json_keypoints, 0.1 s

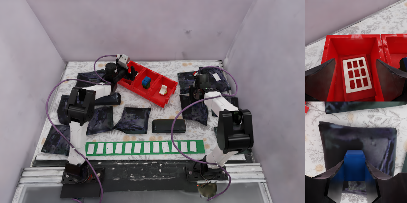R 390 -286 70, 57 0 -82, 0 -100 0, 31. L 610 84 98, 81 -55 -19, -56 -83 1, 74. Camera -126 -34 912, 52 -1 -85, -2 -100 0
{"right": {"points": [322.1, -286.5, 168.8, 390.0, -260.9, 70.0, 389.9, -312.1, 69.9]}, "left": {"points": [512.6, 150.7, 120.9, 583.4, 45.4, 98.1, 636.3, 123.2, 97.3]}}

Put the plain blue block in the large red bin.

{"right": {"points": [319.2, -287.2, 176.7, 386.0, -266.4, 77.0, 386.2, -308.5, 77.2]}, "left": {"points": [507.2, 150.0, 153.7, 578.0, 45.2, 129.3, 630.6, 123.1, 127.8]}}
